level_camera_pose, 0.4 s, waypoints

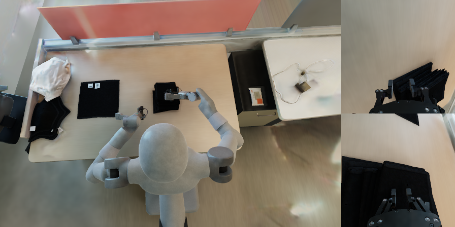R -43 1207 539, -76 58 30, -5 -51 86, 22. L -205 1203 404, 9 86 50, -5 -50 86, 35. Camera 1291, -1 95 31, 100 1 0
R489802385424558530495449586022 L449801351509586550495450586035

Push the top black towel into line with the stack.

R491801381425559530495450586023 L449801351509586550495450587036
